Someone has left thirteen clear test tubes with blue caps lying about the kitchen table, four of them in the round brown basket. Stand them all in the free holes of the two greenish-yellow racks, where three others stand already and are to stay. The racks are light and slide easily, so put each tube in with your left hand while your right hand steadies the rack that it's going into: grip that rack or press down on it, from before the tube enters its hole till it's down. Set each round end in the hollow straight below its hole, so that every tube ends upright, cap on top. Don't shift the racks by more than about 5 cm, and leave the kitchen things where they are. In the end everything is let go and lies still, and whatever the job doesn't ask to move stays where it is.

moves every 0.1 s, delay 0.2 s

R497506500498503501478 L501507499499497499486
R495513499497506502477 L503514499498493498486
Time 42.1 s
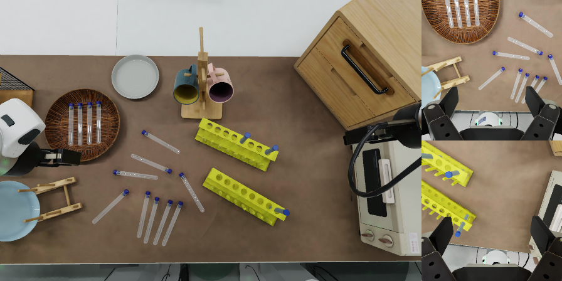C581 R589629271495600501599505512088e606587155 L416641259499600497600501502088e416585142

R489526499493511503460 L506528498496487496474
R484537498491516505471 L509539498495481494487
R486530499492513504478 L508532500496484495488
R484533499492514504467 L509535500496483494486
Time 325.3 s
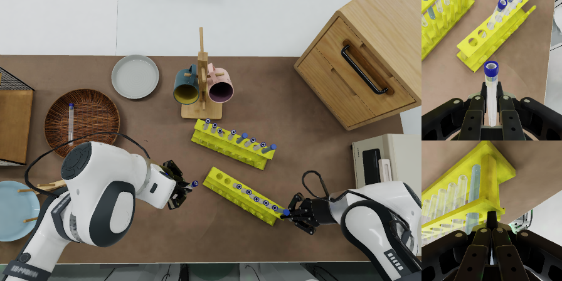C581 R564700218438575477534500406000e609585133 L491676243551585483516471406015e421586145

R503512494 L545480510506512477490
R503512494 L545481510507513477490
R503512494 L543482510507514476490
R503512494 L541482508507514476490
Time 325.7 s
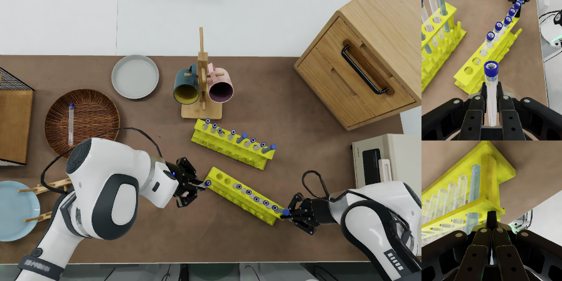C581 R564700218438575477534500406000e609585133 L502672245564575482502475403015e422587148

R503512494 L537482507507515476490
R503512494 L534482506507515476490
R503512494 L530483506507516476490
R503512494 L527484506507516476490
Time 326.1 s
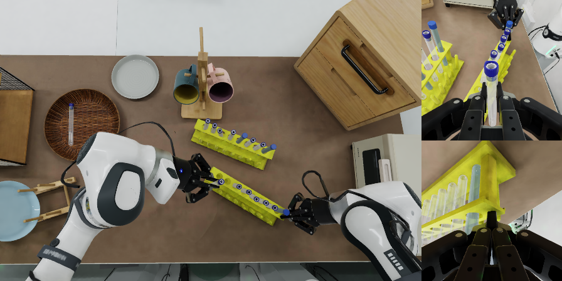C581 R564700218438575477534500406000e609585133 L512670246576561478485484402015e423588154

R503512494 L519486506505512482490
R503512494 L515488507504510484490
R503512494 L514488506504510484490
R503512494 L511488505503508487490
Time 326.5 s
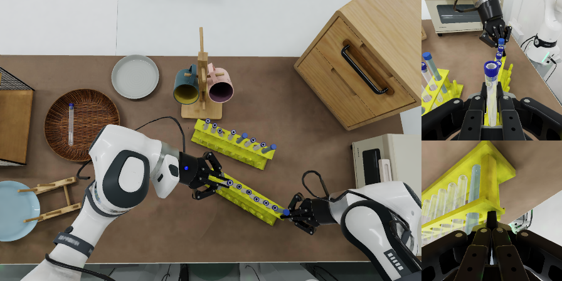C581 R564700218438575477534500406000e609585133 L518669246582549472471493404015e424590161

R503512494 L508492505502506489490
R503512494 L506495504502504491490
R503512494 L505494503501503493490
R503512494 L504495502501502494490
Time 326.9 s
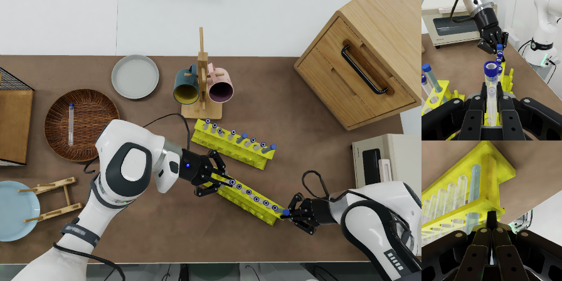C581 R564700218438575477534500406000e609585133 L520669247584543468466498406015e425592165

R503512494 L504496502500502495490
R503512494 L504496502500502495490
R503512494 L503495502500502495490
R503512494 L504493502500501495490
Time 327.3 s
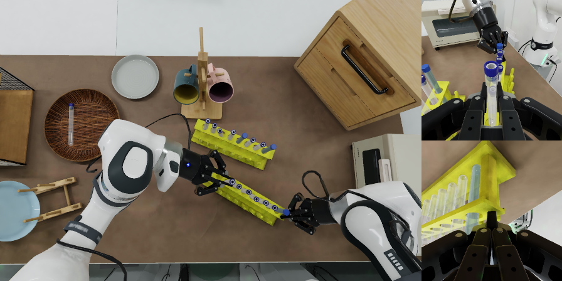C581 R564700218438575477534500406000e609585133 L520671247584543468465499406015e425593166

R503512494 L504491502500501495490
R503512494 L503489502500501496490
R503512494 L503489502501501496490
R503512494 L503489502501501496490
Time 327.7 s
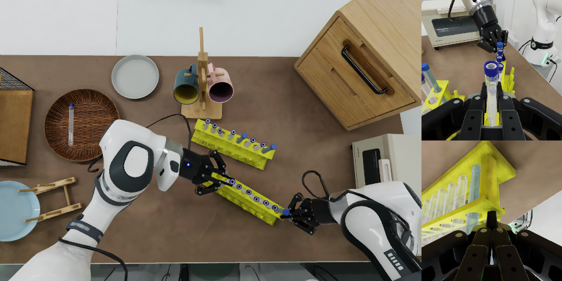C581 R564700218438575477534500406000e609585133 L520672247585542467465499406015e425593167

R503512494 L502491502500501496490
R503512494 L501494501
R503512494 L501497501
R503512494
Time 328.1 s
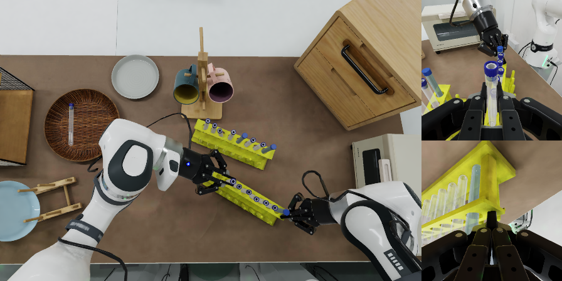C581 R564700218438575477534500406000e609585133 L521669247586540467464500407015e425593167

R503512494
R503512494
R503512494
R503512494
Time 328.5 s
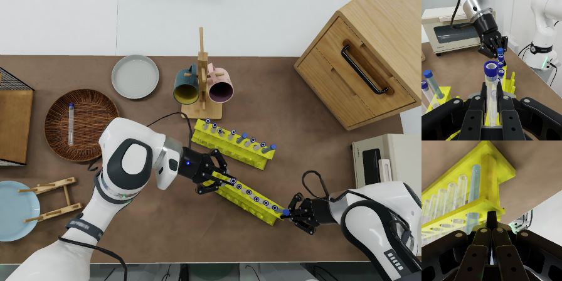C581 R564700218438575477534500406000e609585133 L521669248586539467464500407015e425593167

R503512494
R503512494 L500503499501500501490
R503512494 L500506499502499502490
R503512494 L500508499
R503512494 L500511499
R503512494 L500515499
R503512494 L500518499
R503512494 L500519500
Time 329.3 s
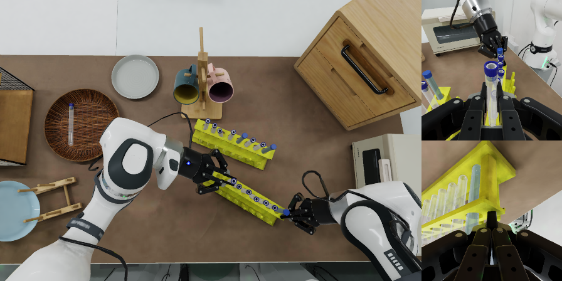C581 R564700218438575477534500406000e609585133 L521670247586539466463501407015e425594168

R503512494 L500520500
R503512494 L500522501502498502490
R503512494 L501523500502498502490
R503512494 L501526500501498502490
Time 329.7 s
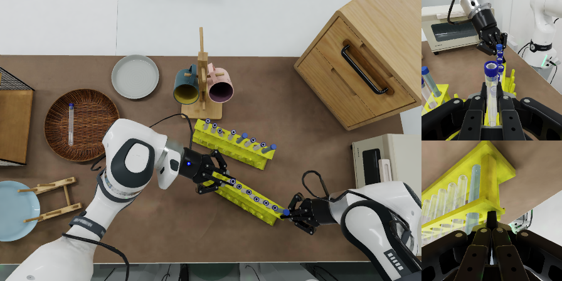C581 R564700218438575477534500406000e609585133 L521674247586538466463501407015e426594170

R503512494 L501527500501498502490
R503512494 L501528501502498502490
R503512494 L501528501502498502490
R503512494 L502528501502498502490
